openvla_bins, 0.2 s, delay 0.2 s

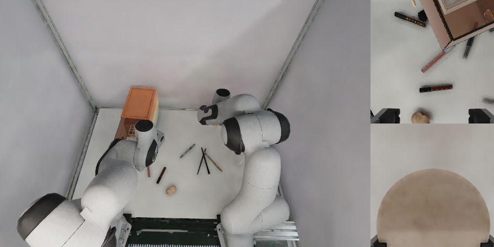R 176 -1 1297, -5 55 83, 100 3 4, 69. L -167 170 1050, -3 58 82, 50 -70 51, 64. Camera 1181, 2 -56 -83

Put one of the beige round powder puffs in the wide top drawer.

89 130 104 127 129 129 222 151 162 140 132 90 72 219
